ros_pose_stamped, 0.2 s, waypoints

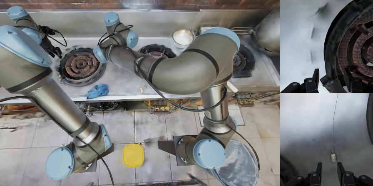R 627 95 71, 0 0 -100, 39 92 0, 32. L 662 555 71, 0 0 -100, -22 -98 0, 50. Camera 73 3 768, 37 -5 -93, -5 -100 3
right_pose: {position: {x: 0.6272, y: 0.0954, z: 0.0713}, orientation: {x: 0.198, y: 0.980, z: 0.000, w: 0.002}}
right_gripper: {position: 0.0316}
left_pose: {position: {x: 0.6618, y: 0.5546, z: 0.0707}, orientation: {x: 0.994, y: -0.110, z: -0.001, w: 0.002}}
left_gripper: {position: 0.0497}

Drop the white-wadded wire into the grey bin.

right_pose: {position: {x: 0.6347, y: 0.1116, z: 0.0572}, orientation: {x: 0.198, y: 0.980, z: 0.000, w: 0.000}}
right_gripper: {position: 0.0322}
left_pose: {position: {x: 0.6618, y: 0.5545, z: 0.0705}, orientation: {x: 0.994, y: -0.110, z: -0.001, w: 0.002}}
left_gripper: {position: 0.0503}
